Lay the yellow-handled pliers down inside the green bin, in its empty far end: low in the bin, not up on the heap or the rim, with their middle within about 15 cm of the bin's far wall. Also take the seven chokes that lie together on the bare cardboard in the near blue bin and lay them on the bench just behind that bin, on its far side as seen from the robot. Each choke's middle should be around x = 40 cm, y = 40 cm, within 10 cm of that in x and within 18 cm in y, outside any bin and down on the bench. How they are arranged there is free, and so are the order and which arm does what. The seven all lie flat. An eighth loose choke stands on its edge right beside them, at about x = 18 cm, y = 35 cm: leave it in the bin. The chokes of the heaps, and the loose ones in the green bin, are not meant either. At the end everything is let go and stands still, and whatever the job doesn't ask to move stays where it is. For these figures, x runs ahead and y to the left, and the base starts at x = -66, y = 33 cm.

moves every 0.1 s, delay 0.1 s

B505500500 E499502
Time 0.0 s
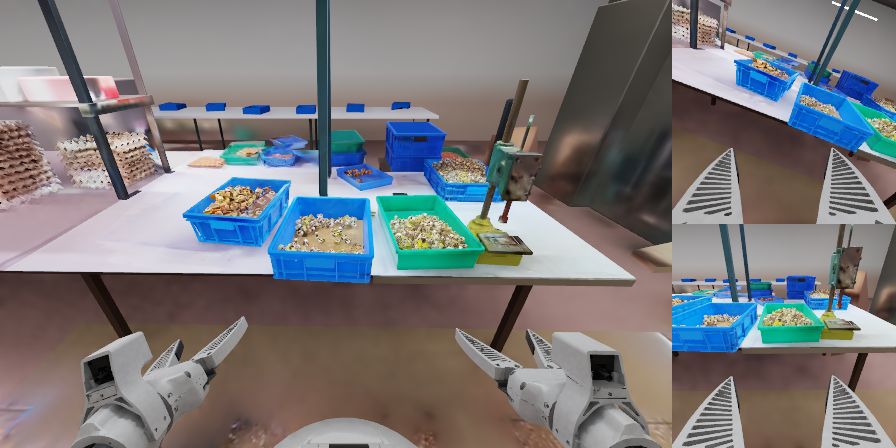C530 R572602332503538592600500497119e545558172 L441602336501538593594469511119e454557172 E500530

B510500503
B515499504
B519499505
B521499505
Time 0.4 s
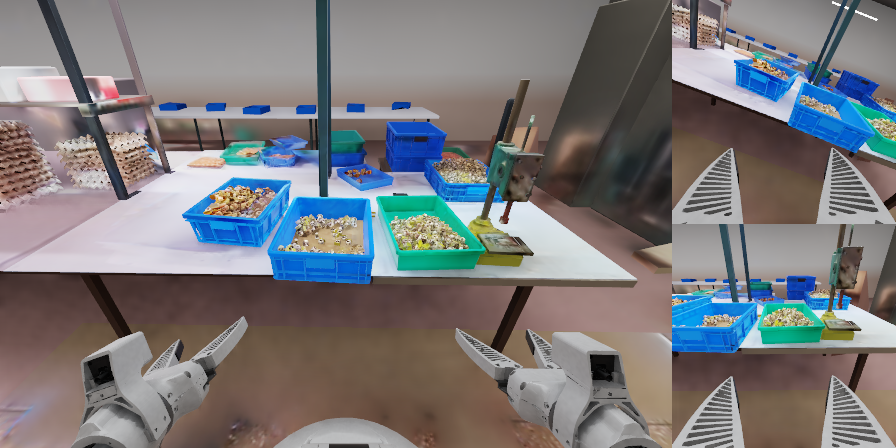C530 R573610334502538592600500498119e548565174 L442610337501538593594469512119e457565174 E500530

B522499506
B523499506
B523499506
B523499506
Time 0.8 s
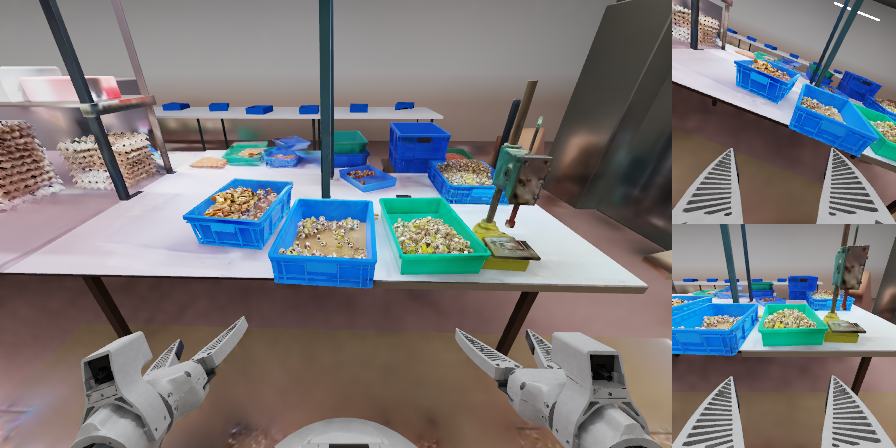C530 R572611332501538592600500499119e549566172 L442611334500538593594469513119e457566171 E500530

B523499506
B522499506
B522499506
B522499506
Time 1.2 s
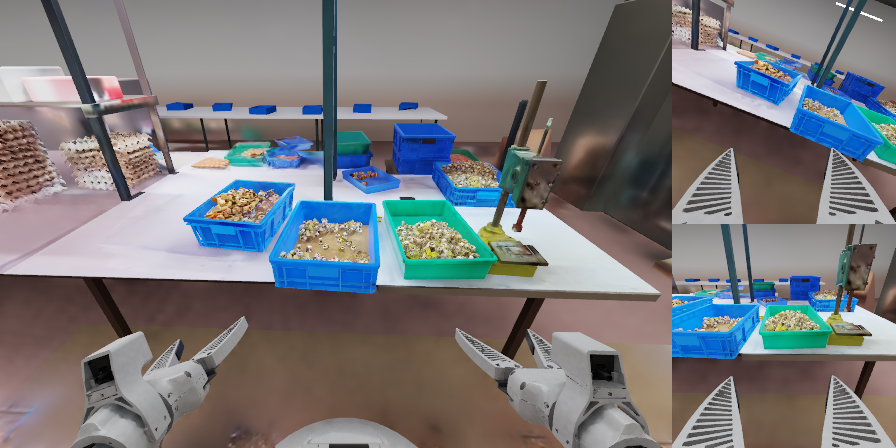C530 R573608336500538592600500499119e551563175 L443607336499538593594469514119e460562173 E500530

B522499506
B523499506
B523499506
B523499506
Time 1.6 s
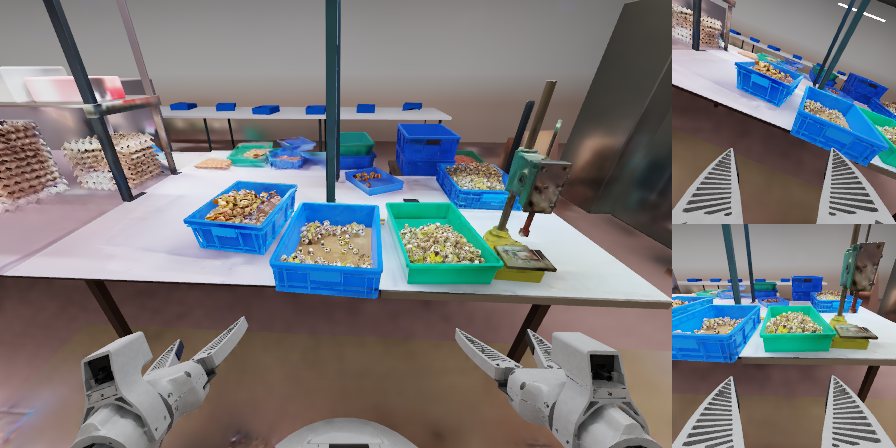C530 R572607335502538592600500497119e546562175 L441607338501538593594469512119e454562175 E500530

B523499506
B522499506
B522499506
B522499506
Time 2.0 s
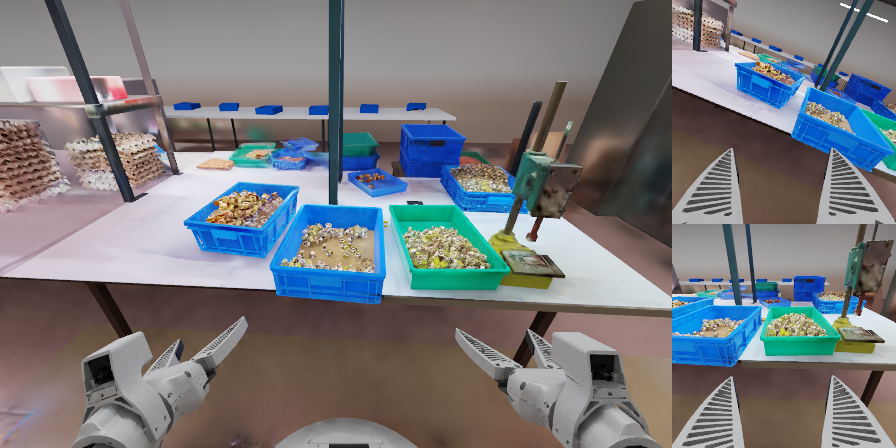C530 R570608337501538592600500499119e547563177 L440608338499538593594469513119e456563175 E500530

B522500506
B522500506
B523500506
B523500506
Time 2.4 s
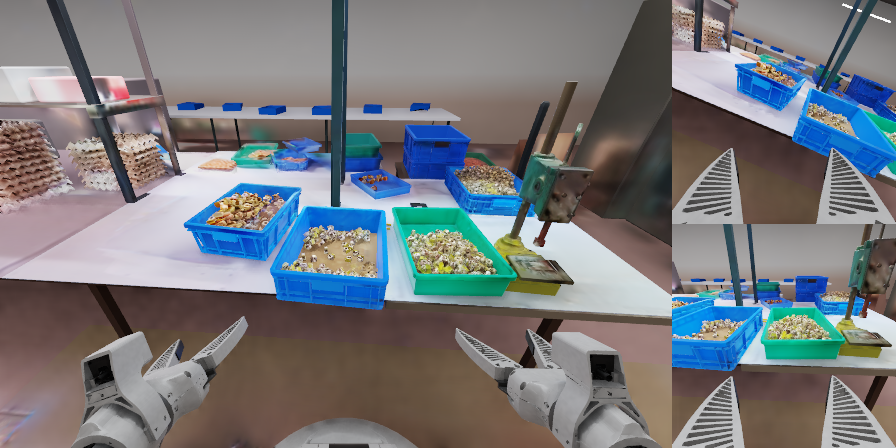C530 R573609337501538592600500499119e550564176 L442609337499538593594469513119e458564175 E500530

B523500506
B523500506
B523501506
B522501506
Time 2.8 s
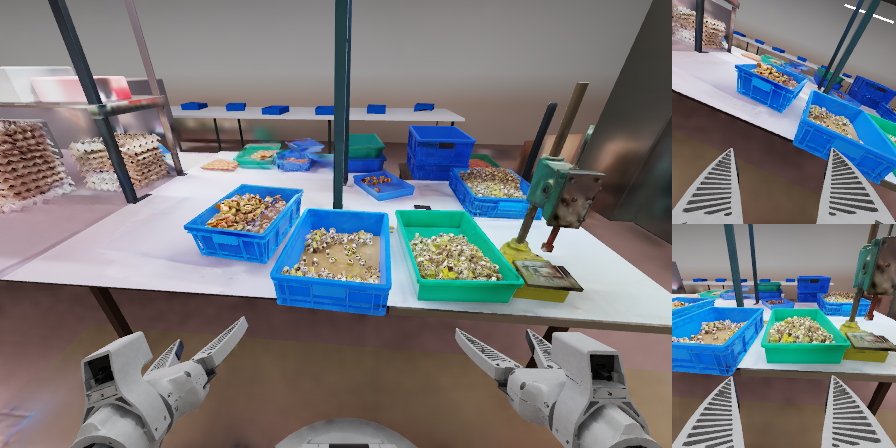C530 R577608339502538592600500498119e553563179 L446608341500538593594469513119e461563178 E500530

B522501506
B522501506
B522501506
B523501506
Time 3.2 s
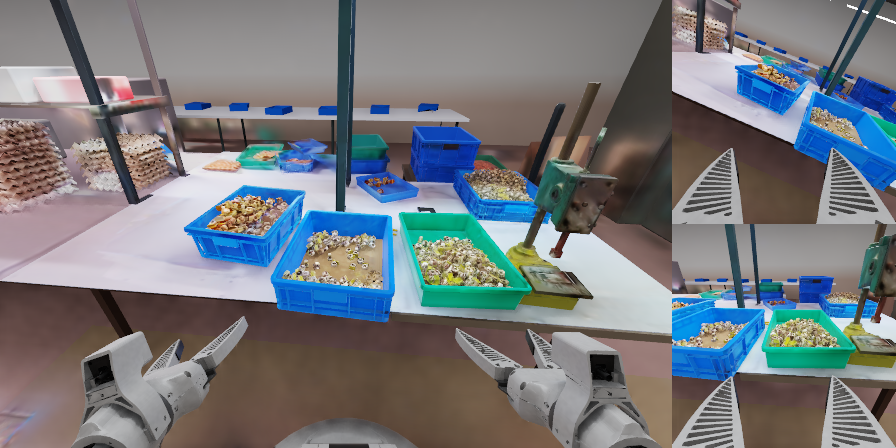C530 R575607333502538592600500498119e550562172 L444607335500538593594469513119e459562171 E500530

B523501507
B523501507
B523501506
B523501506
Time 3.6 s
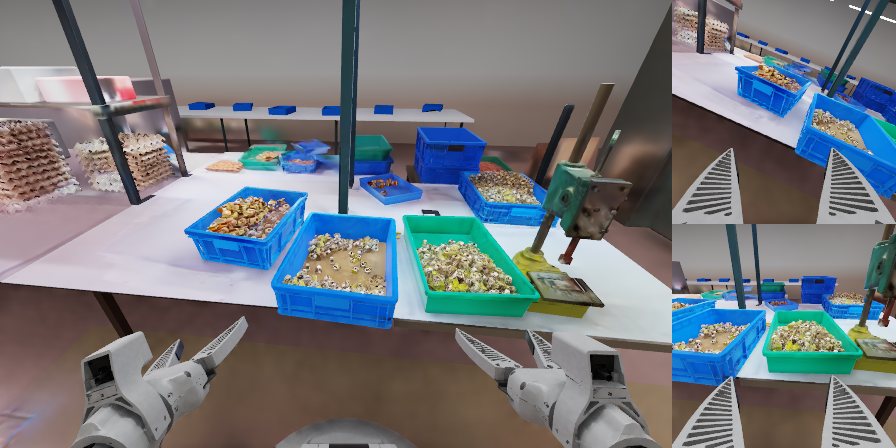C530 R570607338501538592600500499119e547562177 L439607339499538593594469514119e456562176 E500530

B523501506
B523500506
B523500506
B522500506
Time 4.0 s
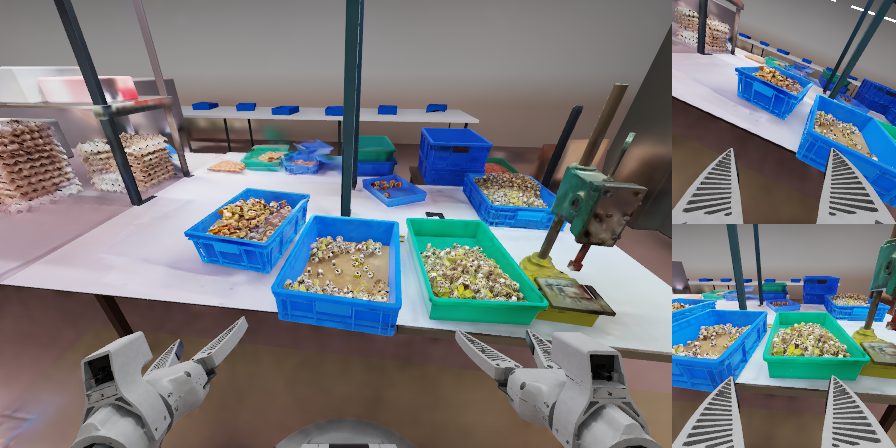C530 R572606332501538592600500499119e550561171 L442606333499538593594469514119e458561170 E500530

B522501506
B522501506
B522501506
B523501506
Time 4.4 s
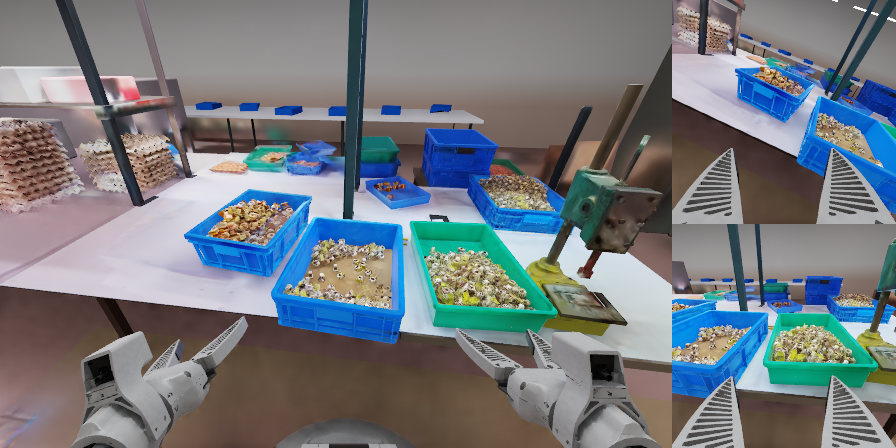C530 R571608335501538592600500499119e548563175 L440608336499538593594469514119e456563173 E500530

B523501506
B523501506
B523501506
B523501506
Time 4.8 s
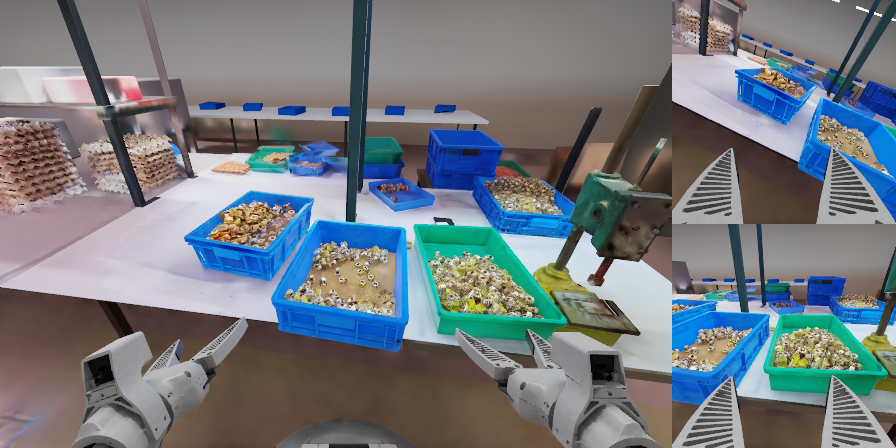C530 R569608334502538592600500498119e544563174 L438607336500538593594469512119e453563173 E500530

B523501506
B523500506
B523500506
B523500506
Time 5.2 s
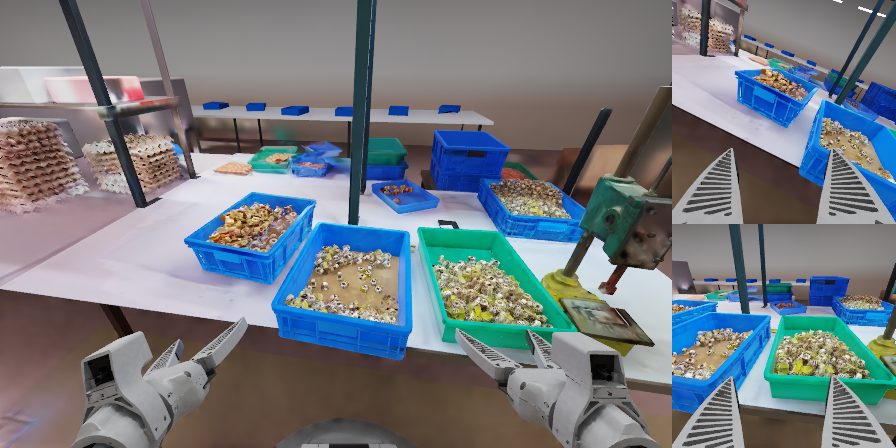C530 R572608336501538592600500499119e549563176 L441607337500538593594469513119e457562174 E500530

B522501506
B522501506
B522501506
B523501506
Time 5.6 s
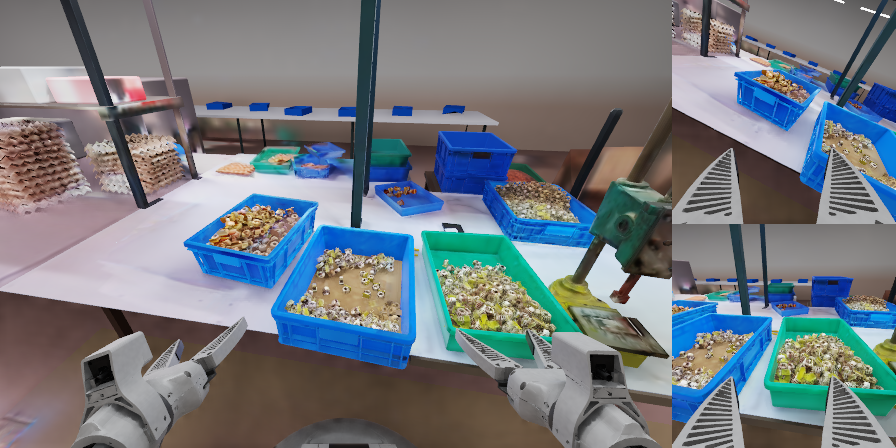C531 R571610337501538592600500499119e548565177 L440610339500538593594469513119e456565176 E500530

B523501506
B523501506
B523500506
B523500506
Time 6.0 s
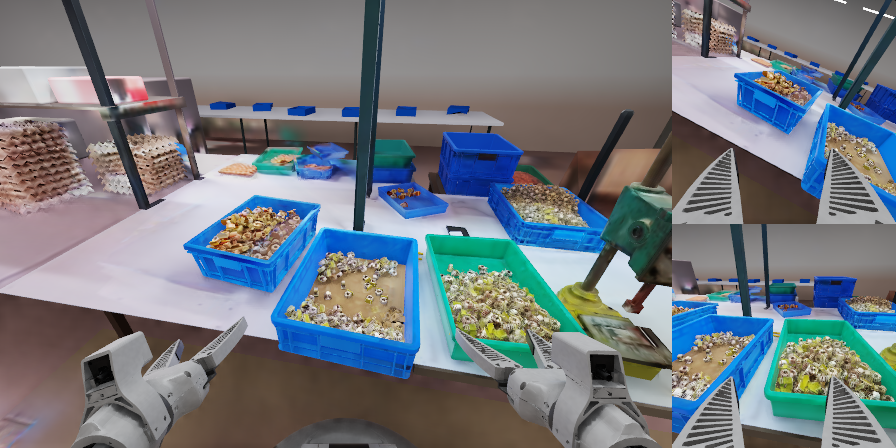C530 R572608335503538592600500497119e546563175 L442608339501538593594469511119e454563175 E500530

B523500506
B523501506
B523501506
B522501506
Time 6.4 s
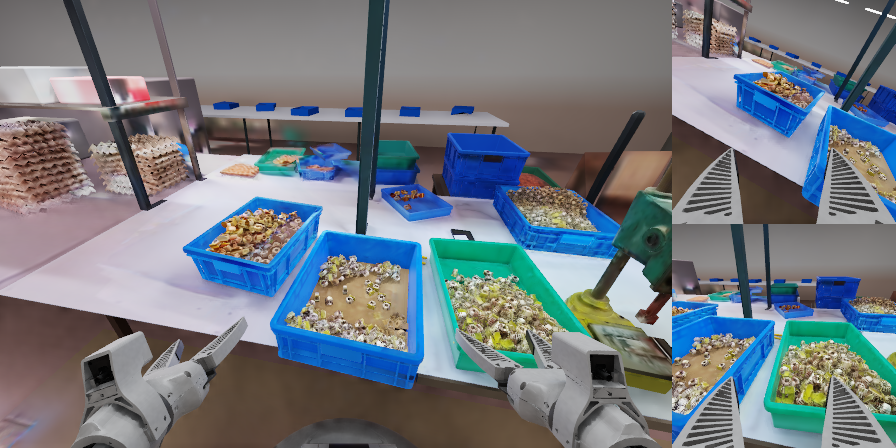C530 R570604335501538592600500499119e546559174 L439604336500538593594469513119e455559173 E500530

B522501506
B522501506
B523500507
B523500507
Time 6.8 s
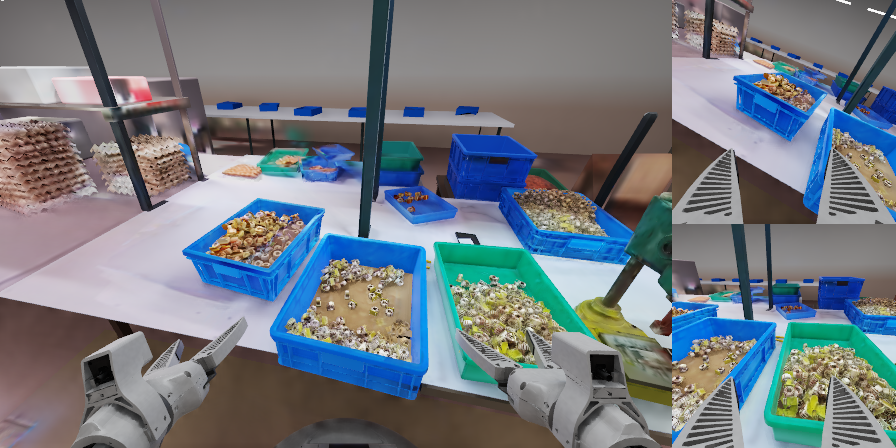C530 R571610337501538592600500499119e548565176 L441610338499538593594469513119e457565175 E500530

B523500506
B523500506
B523501506
B523501506
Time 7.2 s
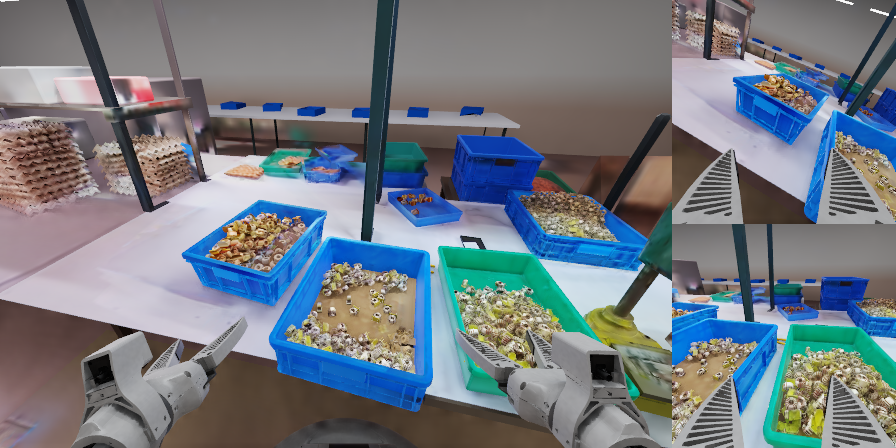C531 R575608330501538592600500498119e551563169 L445608332500538593594469513119e459563168 E500530

B523501506
B523501506
B523500506
B523500506
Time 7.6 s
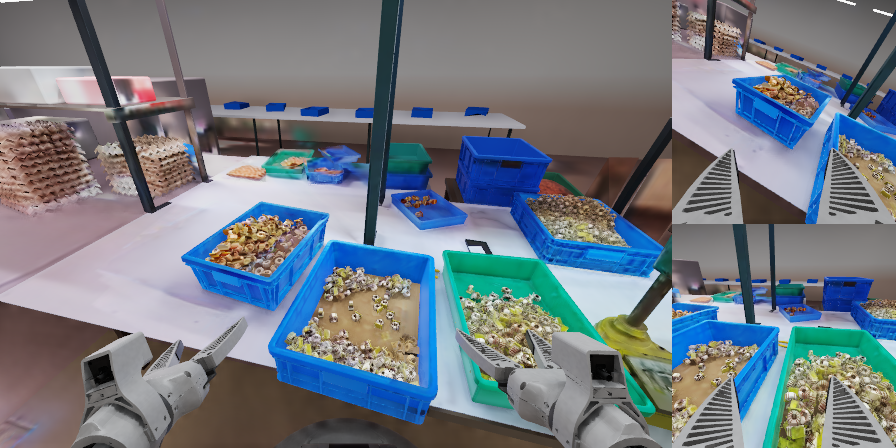C530 R572610336501538592600500499119e549565176 L442609338500538593594469513119e457565175 E500530

B523500506
B523501506
B522501506
B522501506
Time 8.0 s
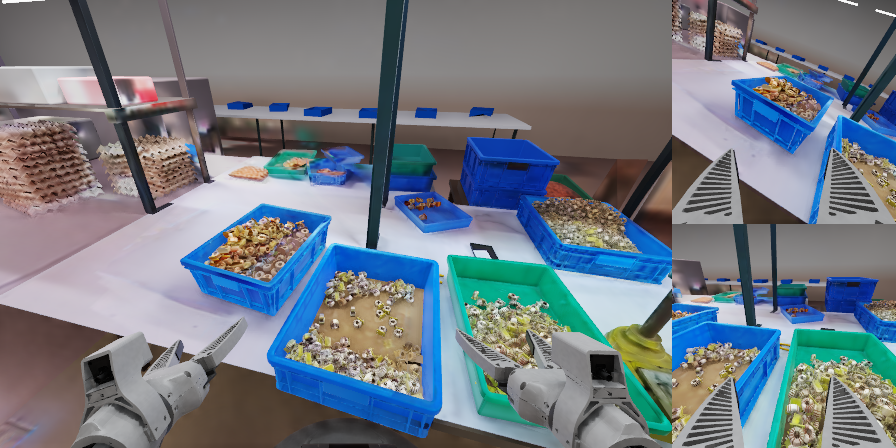C530 R571609335501538592600500498119e547564175 L441609337500538593594469513119e456564174 E500530

B522501506
B523500506
B523500506
B523500506
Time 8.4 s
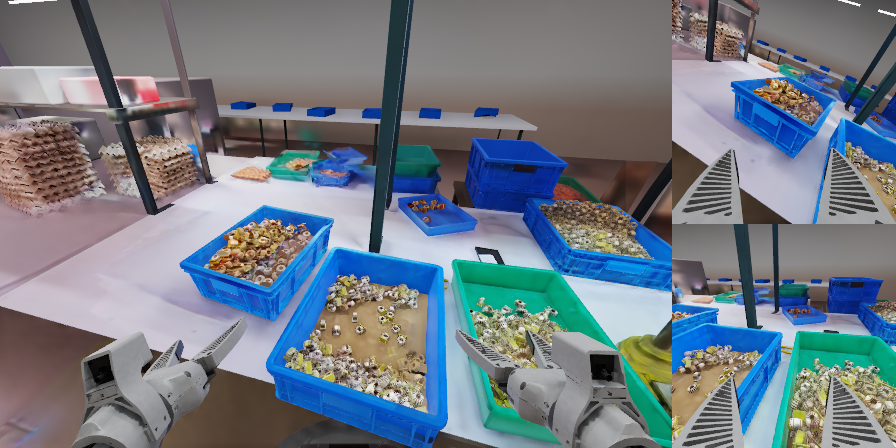C530 R571609336502538592600500498119e547564176 L441609338501538593594469512119e455564175 E500530

B523500506
B523500506
B523501506
B523501506
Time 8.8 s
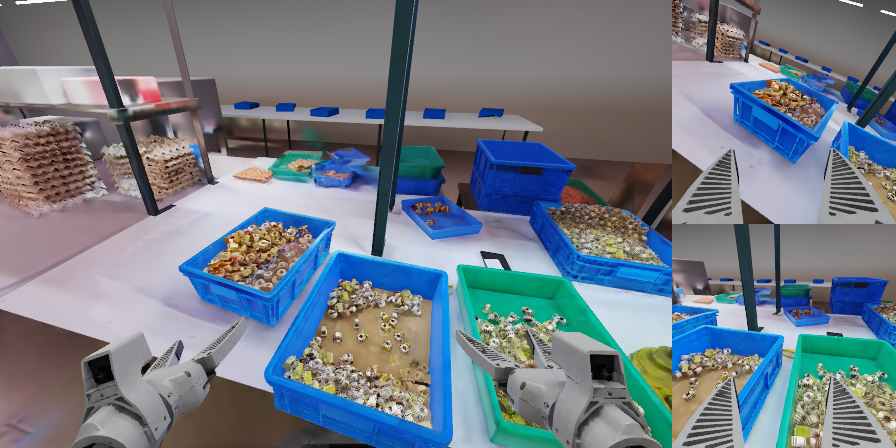C530 R570609334502538592600500498119e544564174 L439608337501538593594469512119e453563174 E500530

B523501506
B523500506
B523500506
B523500506
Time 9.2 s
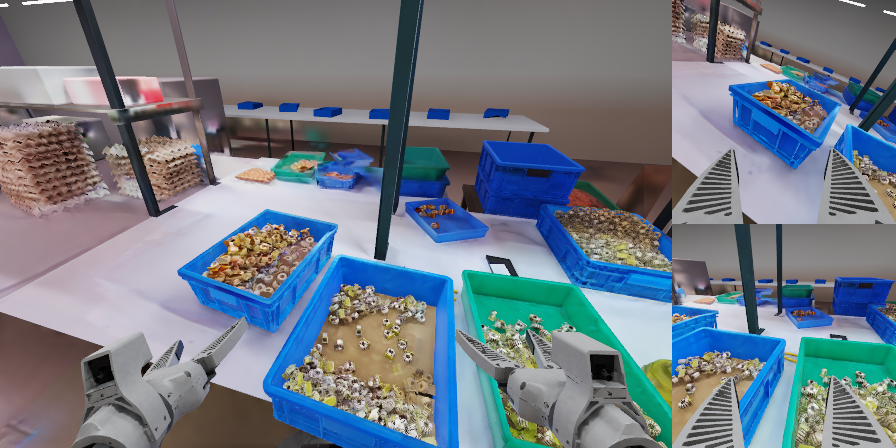C530 R573605333501538592600500499119e549560172 L442605334500538593594469513119e458560171 E500530

B523500506
B522500506
B522501506
B522501506
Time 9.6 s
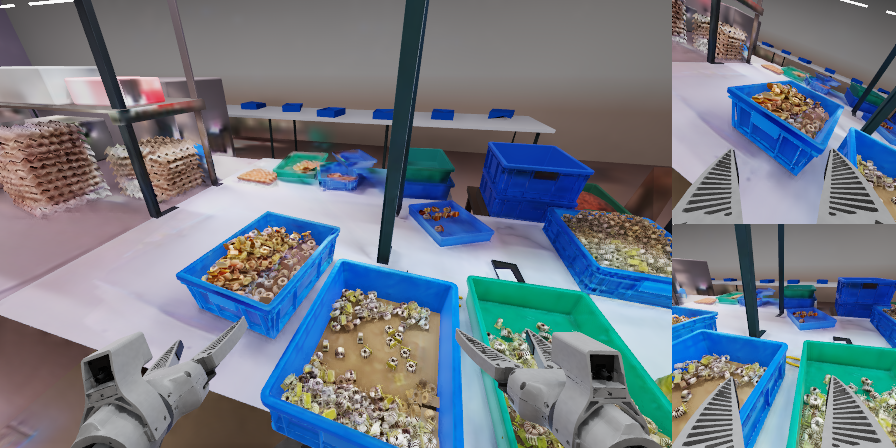C530 R572608334502538592600500498119e548563174 L441607337500538593594469513119e456563173 E500530

B523501506
B523500506
B523500506
B523500506
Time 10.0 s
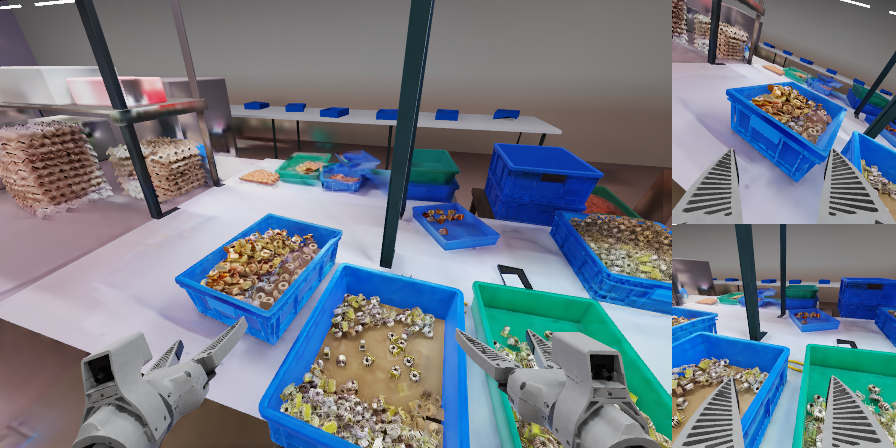C530 R571612338500538592600500500119e549567177 L441611338499538593594469514119e458567175 E500530

B523500506
B523500506
B523500506
B523501506
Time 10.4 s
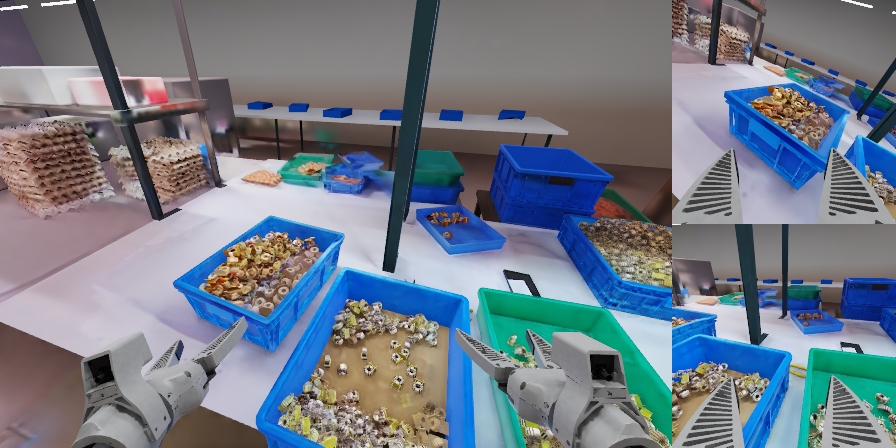C529 R572605333502538592600500498119e548560173 L441605335500538593594469513119e456560172 E500530

B523501506
B523501506
B523500507
B518500505
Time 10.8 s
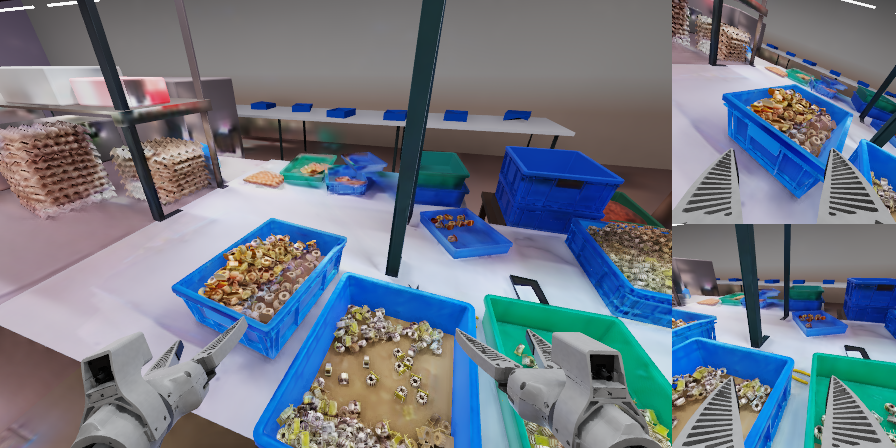C530 R571608336501538592600500498119e547563175 L441608338500538593594469513119e456563174 E500530

B513500503
B508500501
hold
hold
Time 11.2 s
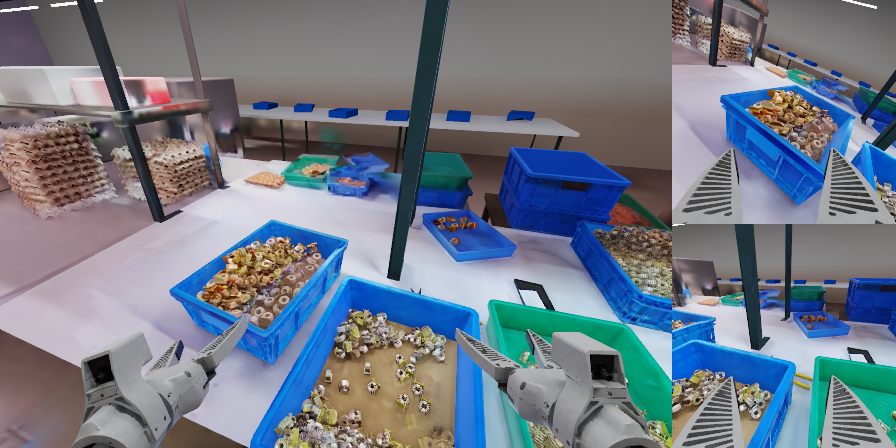C530 R573606334502538592600500498119e549563175 L442606336500538593594469512119e457561173 E500530

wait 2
R501496514498495498500
R503493528496491497500
R500488532497491497500
R499485534498491497492
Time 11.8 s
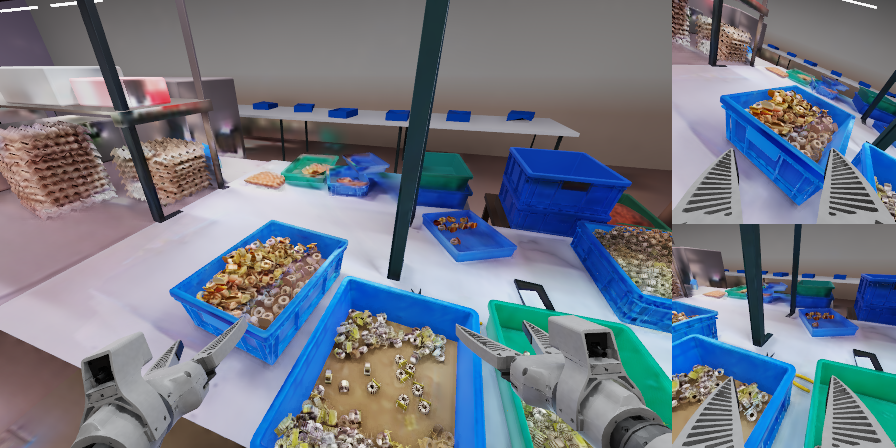C530 R574606340496543590600497506119e556575183 L442606336500538593594469512119e457561173 E500530

R500485536497489497492
R502484539497488496500
R502484540497489496500
R503484541496489496500
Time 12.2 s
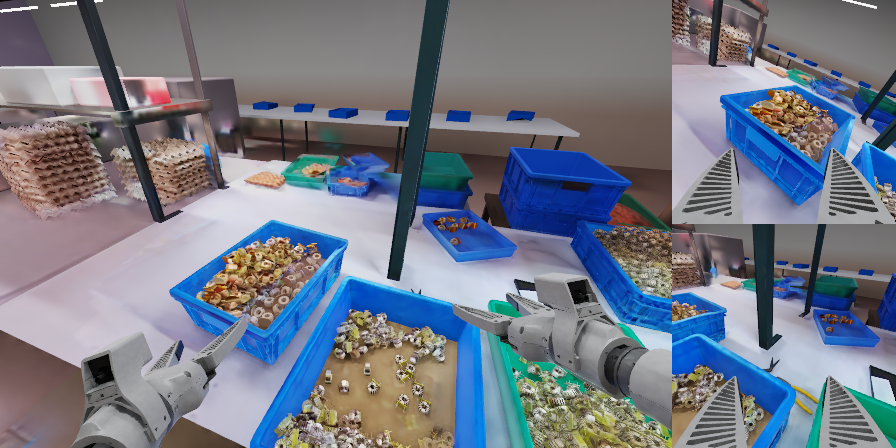C530 R575603352485549586598494521111e574595210 L442606336500538593594469512119e457561173 E500530

R504484538496489496500e562499575
R506485538496488495485e571479563
R509488539495487493485
R510491527497491494493
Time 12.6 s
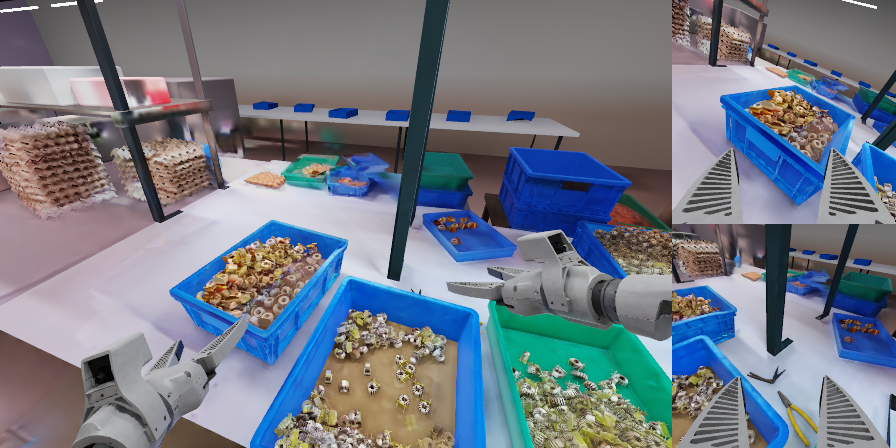C530 R575599367473556578592492538098e599593238 L442606336500538593594469512119e457561173 E500530

R504493522494492495500
R499498523488491495500
R509497525486492492500e548433555
R513495524487493491500
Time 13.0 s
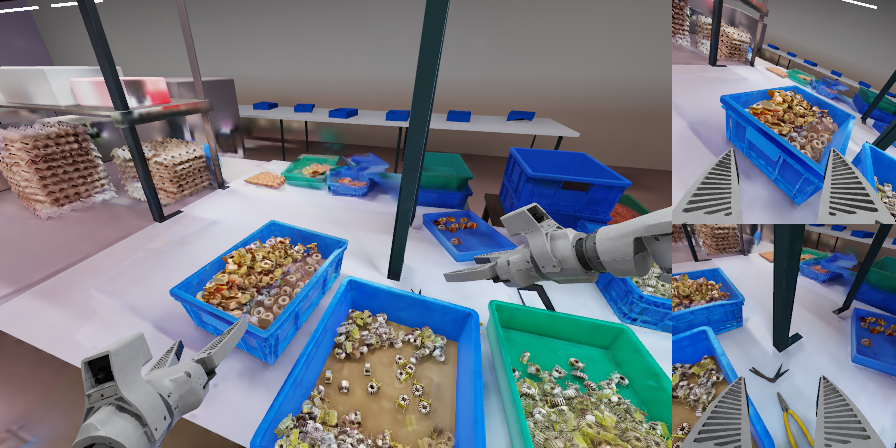C530 R574601374466569564585493552094e617577256 L442606336500538593594469512119e457561173 E500530

R510494519488492492500
R511493516489492492500e518438539
R511487516492491491500e509447537
R510481516494490490500
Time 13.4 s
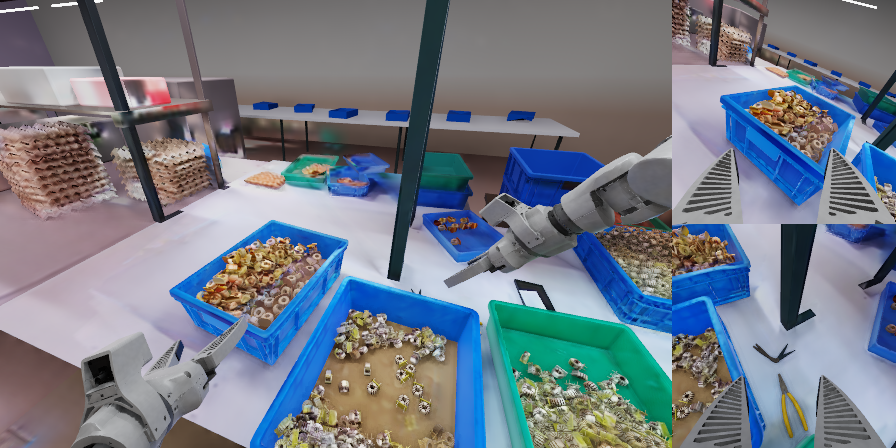C530 R575608376467585542577498564094e626556274 L442606336500538593594469512119e457561173 E500530

R507480517494489489500
R503481515494488490500
R499481515495489492500
R498484514496490493500
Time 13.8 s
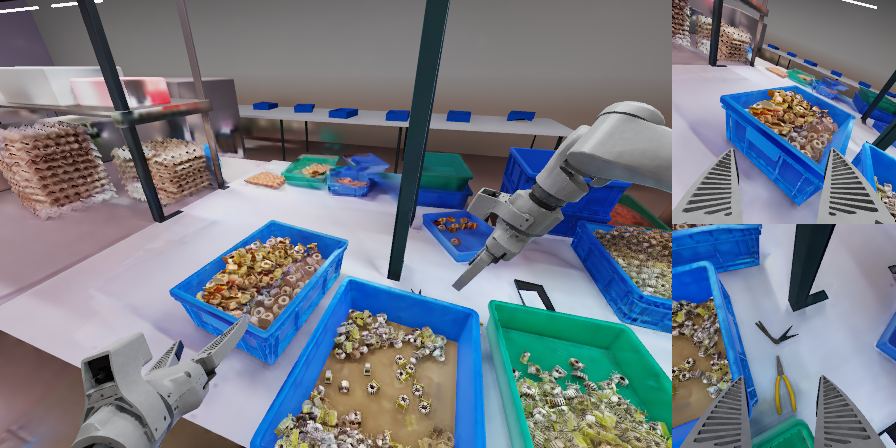C530 R579608377476594524565498576094e624544288 L442606336500538593594469512119e457561173 E500530

R497489510496492494500
R497492508496493495500e491476519
R497497506495492494500e490475519
R498491509496491494500
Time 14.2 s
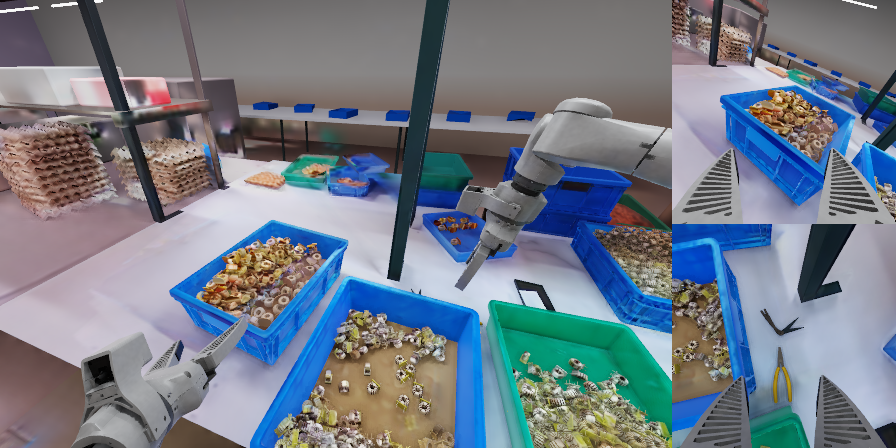C530 R579609378483598512557500583094e620536296 L442606336500538593594469512119e457561173 E500530

R497492508499494496500
R497494506
R499499502e500494501
Re500494501
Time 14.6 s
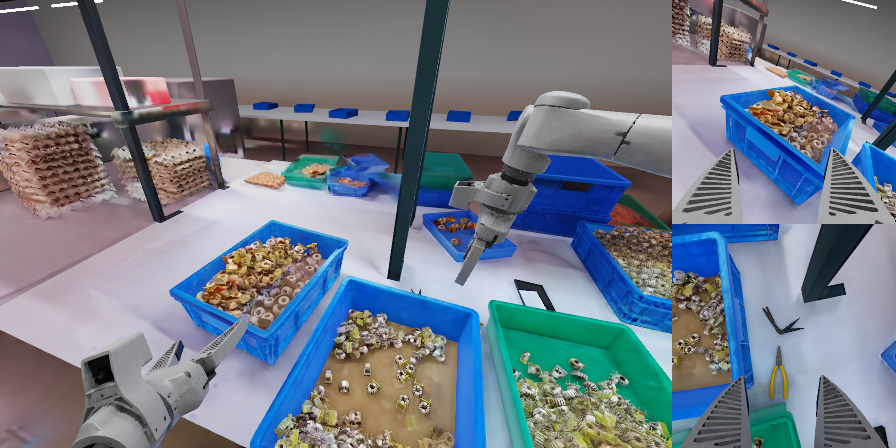C530 R579607380486599508551500586094e617532301 L442606336500538593594469512119e457561173 E500530

R499497502
R499499501
hold
hold
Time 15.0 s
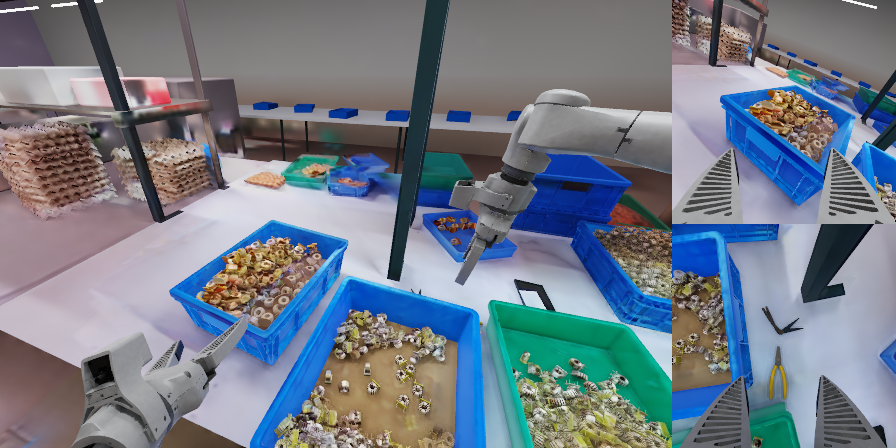C530 R579607380486599509551499586094e617531301 L442606336500538593594469512119e457561173 E500530

hold
R496515500498500497467
R491529499495501493467
R490531497495501493484
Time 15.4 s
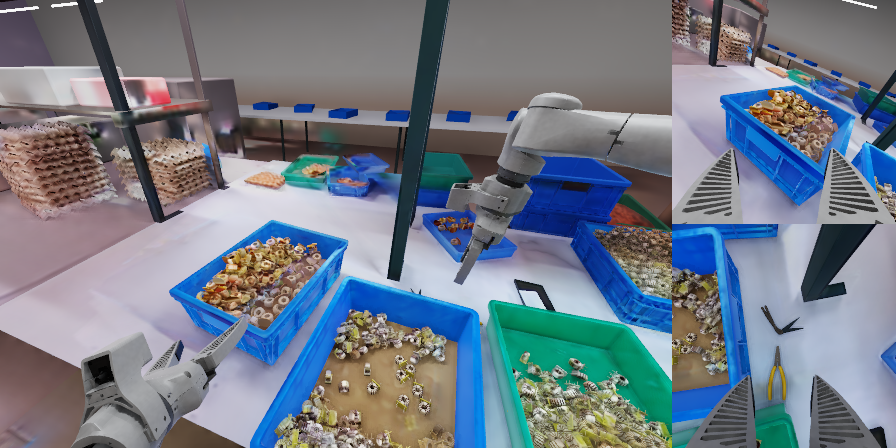C530 R578610380489599507551499586068e615531302 L442606336500538593594469512119e457561173 E500530

R492531498497501494486
R496534498497501495484e486504511
R497534497497501496491e487502510
R496514503
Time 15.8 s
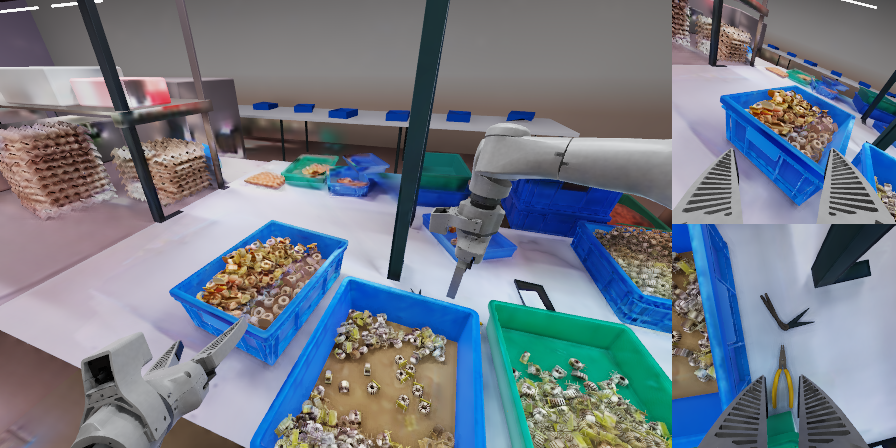C530 R575624379497600502552500585042e609534308 L442606336500538593594469512119e457561173 E500530

R498512501499500499494
R499517498499500499494
R499518497
R498515497e497499502
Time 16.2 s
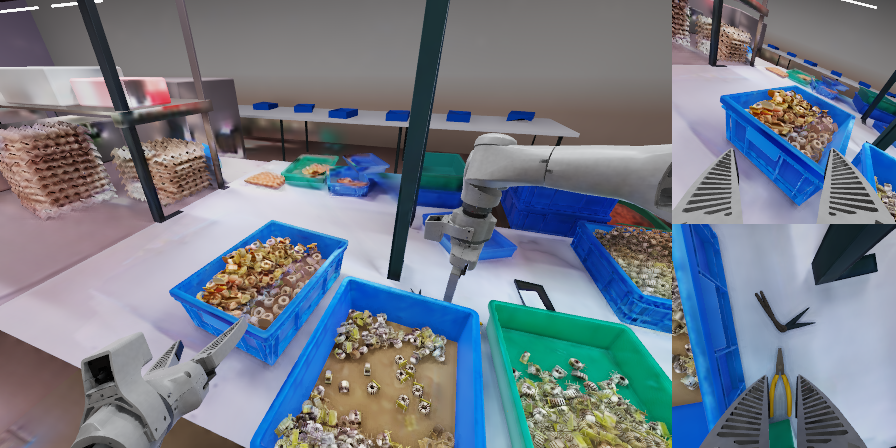C530 R575629380499600502552499585036e606535309 L442606336500538593594469512119e457561173 E500530

R498512498e497496503
R500504503500500499500
R500504501
R499505499
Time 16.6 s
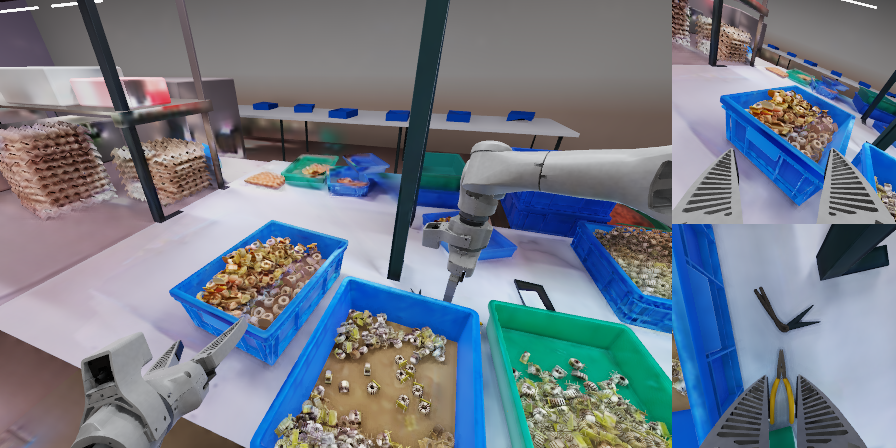C530 R574633380500600501552499585036e606536310 L442606336500538593594469512119e457561173 E500530

R500507498
R499508498
R499507499
R498504499e498497502
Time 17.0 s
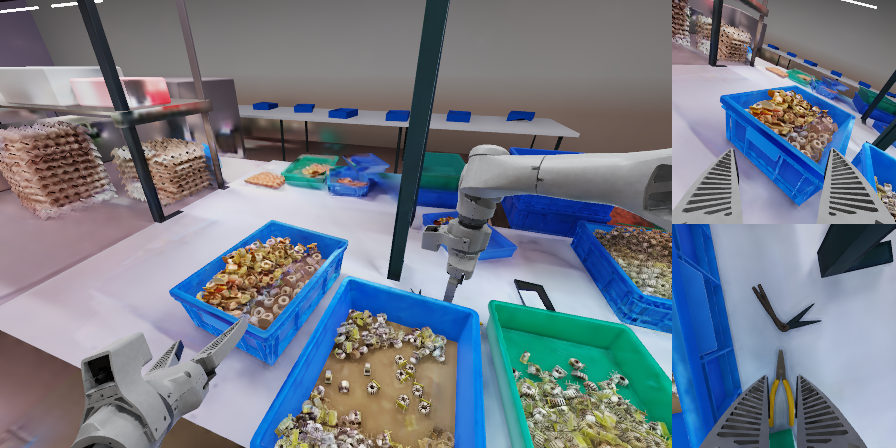C530 R575635380500600501552499585036e605536310 L442606336500538593594469512119e457561173 E500530

R498502499e499495502
R500498501
R500498501
hold
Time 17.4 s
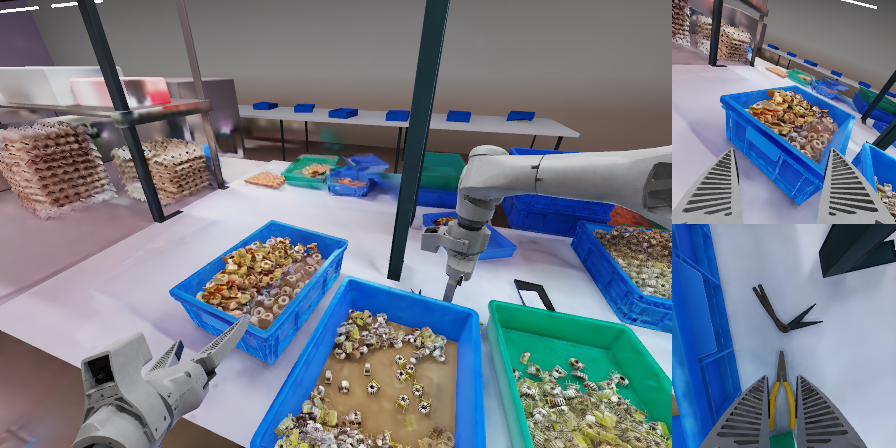C530 R574636380500600501552499585036e605536310 L442606336500538593594469512119e457561173 E500530

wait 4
R499513500
R499526500
R497526498
R497518497
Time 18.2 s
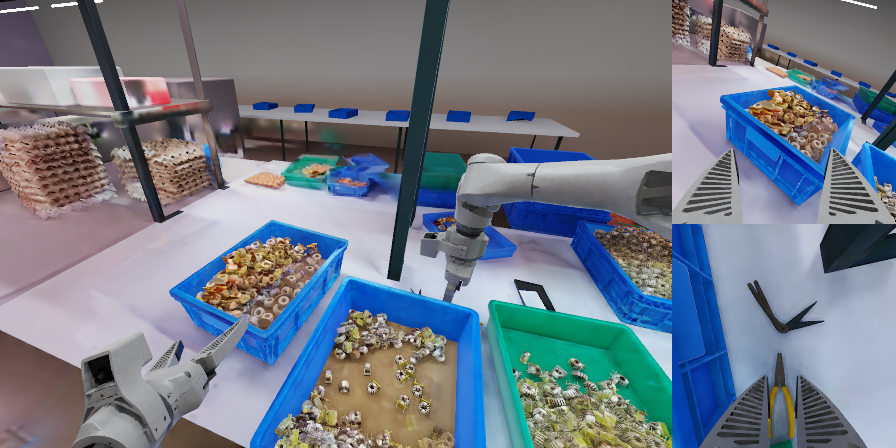C530 R575641380500600501553499585036e604538310 L442606336500538593594469512119e457561173 E500530

R497508499499500500473
R497503499499500500473
R498501498499500500479
R500501498499500500487
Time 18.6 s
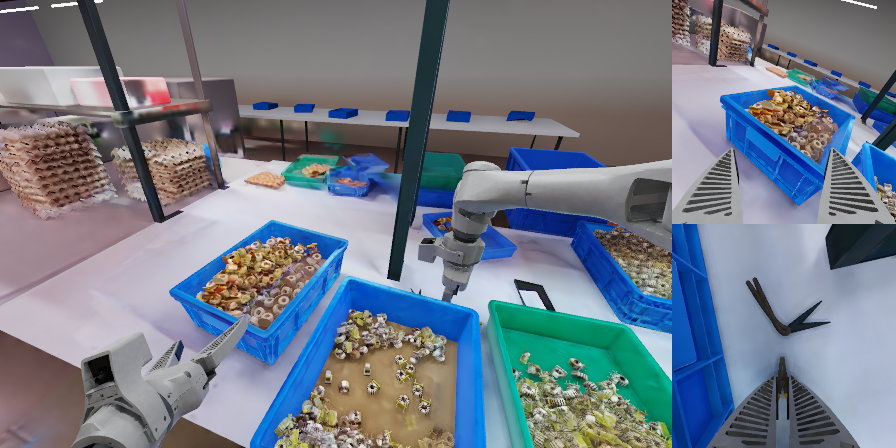C530 R574644380500600501553499585013e603540311 L442606336500538593594469512119e457561173 E500530

R496492503500500500488e497489505
R492483508500500500488e493484508
R487466515
R486458516
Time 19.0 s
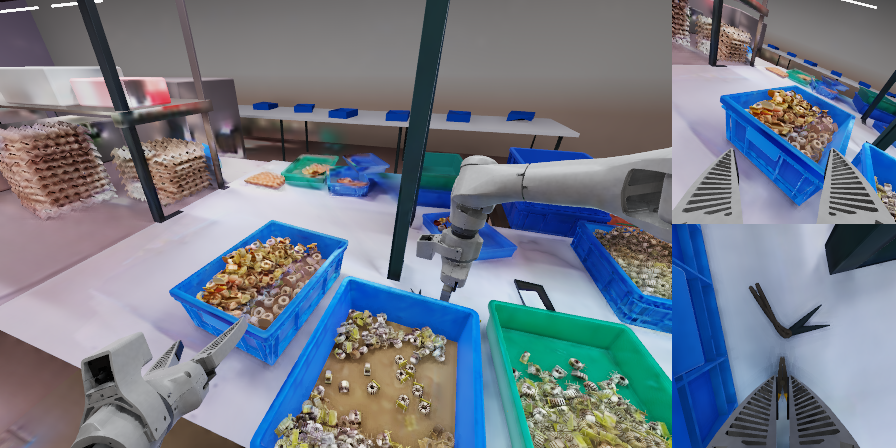C530 R572641381500600500553501585013e601536313 L442606336500538593594469512119e457561173 E500530

R493452511
R500450507
R507450503
R512451502
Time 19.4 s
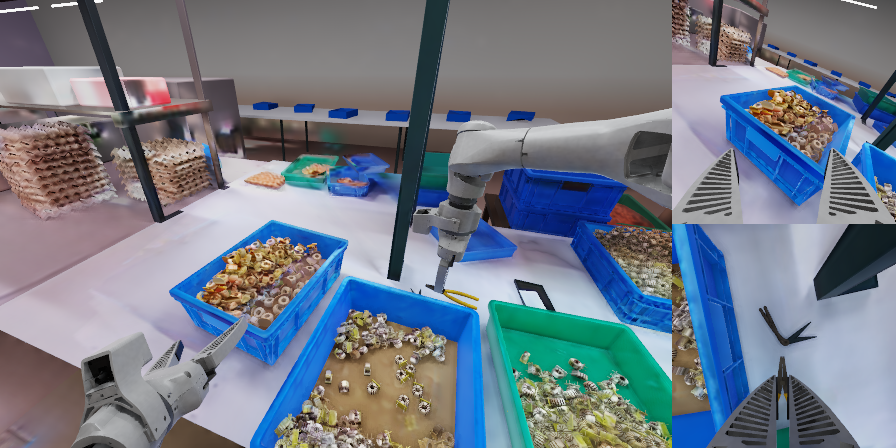C530 R569623383499600499552501585013e600527315 L442606336500538593594469512119e457561173 E500530

R510468502
R505486504e502487498
R503497501
R499496503
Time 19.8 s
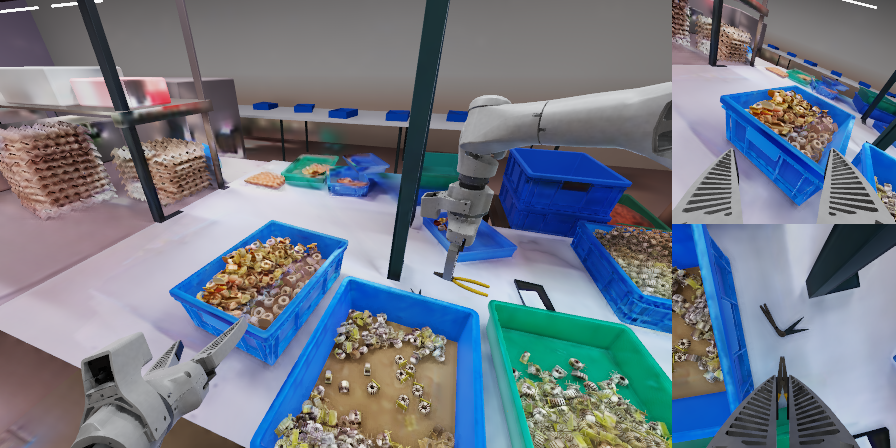C530 R572614383500600500553500585013e602520314 L442606336500538593594469512119e457561173 E500530

R499497502
R499499501
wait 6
R512499491500497500490
R523499481500495500490
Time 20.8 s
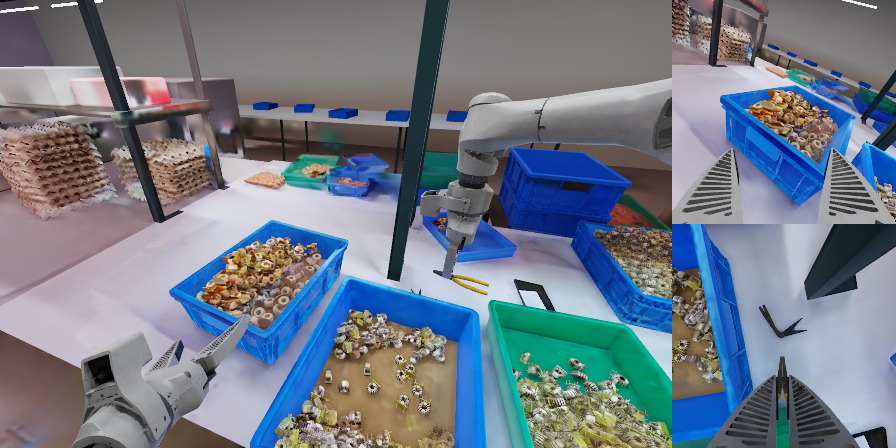C530 R572613383500600500552500585013e603519313 L442606336500538593594469512119e457561173 E500530

R531500478501495500490
R531500478501495500490
R532500478501494499490e528489472
R531499478500494500490e526489471
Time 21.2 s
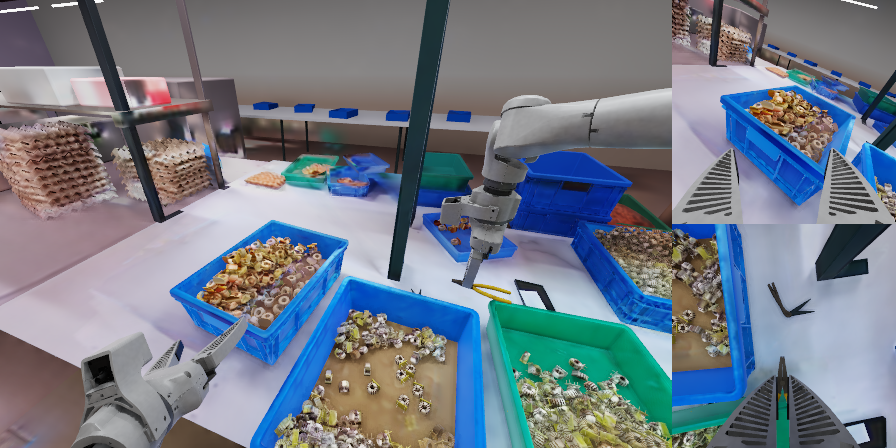C530 R583614374500600500545500589013e614517304 L442606336500538593594469512119e457561173 E500530

R528495480501494501490
R530497479501494500490
R529498477501494500490
R529499477501494500490
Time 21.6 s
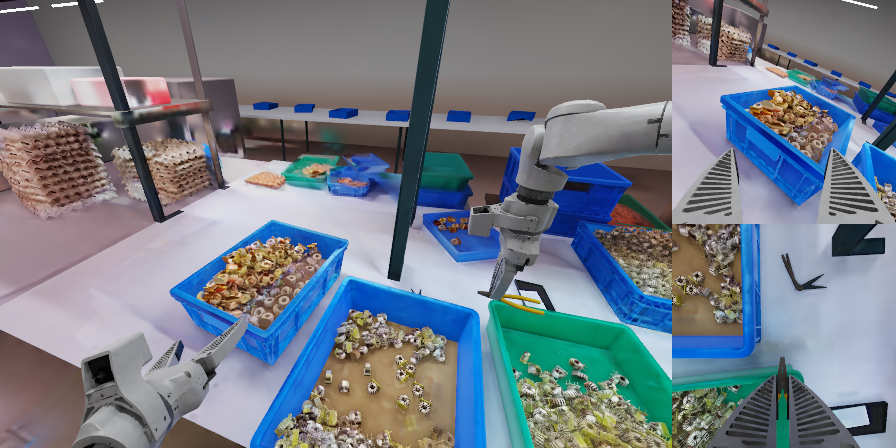C530 R594614365501600501537499593013e623515292 L442606336500538593594469512119e457561173 E500530

R528500477501494501490
R523501481501495501490
R518513487503496500490e510502475
R515526490504497499490e508504478
